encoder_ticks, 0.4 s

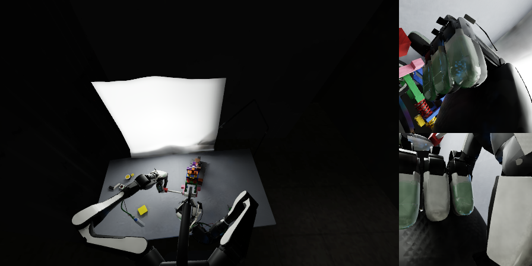R joints -62 -94 31 29 70 137, 266 9 128, 74 -10 -67, -17 -98 -4, 15, tips 44 90 63, 48 53 71, 19 76 -1, 32 72 -13, 47 73 -29. L joints 14 -42 47 14 36 27, 339 177 129, -46 -42 -78, 89 -16 -44, 18, tips 15 -93 65, 20 -51 71, 9 -76 -4, 27 -74 -14, 44 -77 -30. Camera -43 -41 1200, 63 -2 -78, -2 -100 1
1344,978,2401,2375,2844,3610,15,44,90,63,48,53,71,19,76,-1,32,72,-13,47,73,-29,2212,1566,2583,2208,2460,2356,18,15,-93,65,20,-51,71,9,-76,-4,27,-74,-14,44,-77,-30

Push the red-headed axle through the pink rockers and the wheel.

1341,977,2403,2376,2853,3606,0,44,90,63,48,53,71,19,76,-1,32,72,-13,47,73,-29,2210,1567,2585,2219,2471,2356,0,15,-93,65,20,-51,71,9,-76,-4,27,-74,-14,44,-77,-30
